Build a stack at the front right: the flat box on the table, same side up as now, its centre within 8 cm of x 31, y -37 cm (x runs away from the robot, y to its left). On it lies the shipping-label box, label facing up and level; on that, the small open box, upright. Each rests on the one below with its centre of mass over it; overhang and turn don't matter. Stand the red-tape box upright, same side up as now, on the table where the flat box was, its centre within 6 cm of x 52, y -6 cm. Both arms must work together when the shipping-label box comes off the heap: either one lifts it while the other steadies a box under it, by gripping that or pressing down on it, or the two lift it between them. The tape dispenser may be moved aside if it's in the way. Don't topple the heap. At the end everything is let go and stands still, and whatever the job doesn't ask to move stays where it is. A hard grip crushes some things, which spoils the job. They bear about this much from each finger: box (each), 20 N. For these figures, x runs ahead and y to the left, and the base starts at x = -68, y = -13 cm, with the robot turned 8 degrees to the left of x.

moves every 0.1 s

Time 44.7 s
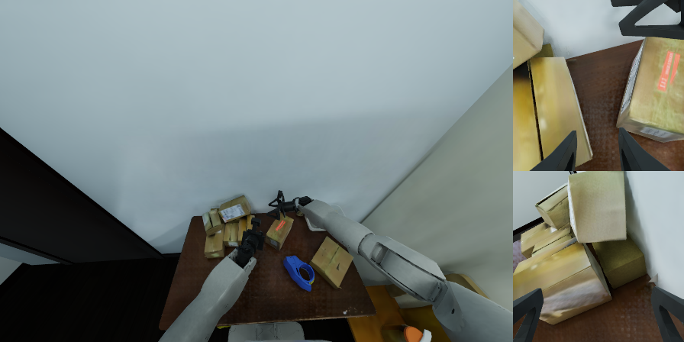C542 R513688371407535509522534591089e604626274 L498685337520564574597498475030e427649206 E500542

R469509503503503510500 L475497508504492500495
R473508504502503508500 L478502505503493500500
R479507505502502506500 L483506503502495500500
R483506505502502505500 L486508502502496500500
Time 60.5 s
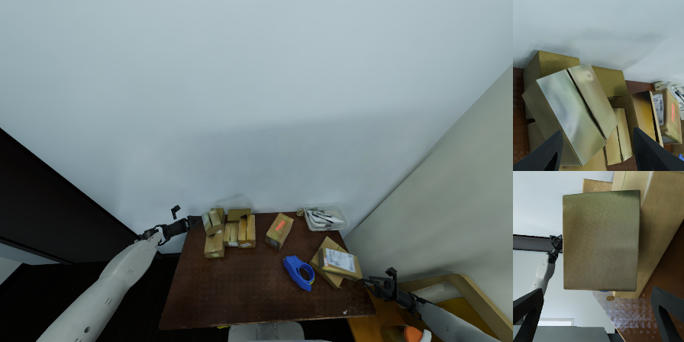C542 R628710290415507552511599505089e648618205 L421678349557549566574434485055e387625208 E500542

R502500500
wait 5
R503485498500500499500
R506469497
R506453496502499498495
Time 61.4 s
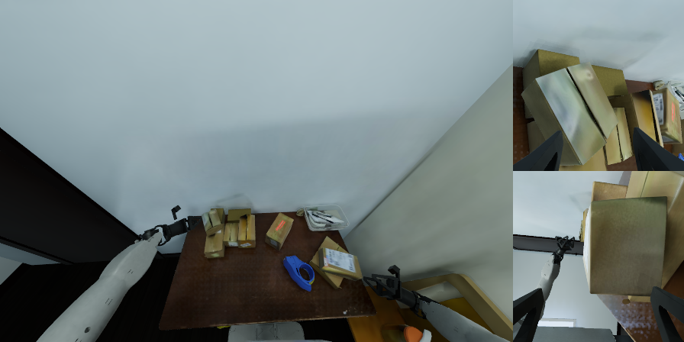C542 R627704291415505552510599507089e651614203 L421678349557549566574434485055e387625208 E500542

R504448496503498496495
R489449501507495495494
R475452508510493493495
R469466513511493493494
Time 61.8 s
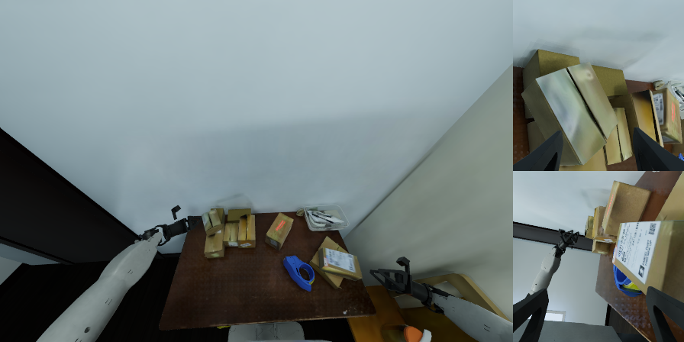C542 R624683294412507548518597517080e663595200 L421678349557549566574434485055e387625208 E500542

R467478514510494494494e503494499
R468487514510495494500e498505498
R477493507507497497500
R474498505506496497500
